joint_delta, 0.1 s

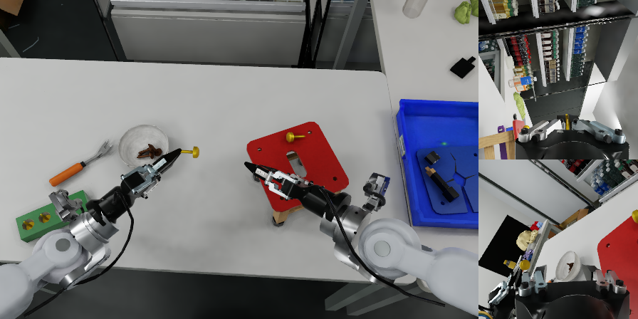R joints 17 31 -77 115 130 6 -1, 505 6 203, 54 80 -27, 32 -49 -81, 57. L joints 43 -19 23 -108 -137 4 33, 509 158 235, 68 -71 18, -26 0 97, 5. Camera 167 14 896, 45 3 -89, 7 -100 0

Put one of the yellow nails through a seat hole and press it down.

R551478490508469437568506 L500500500500500500500495
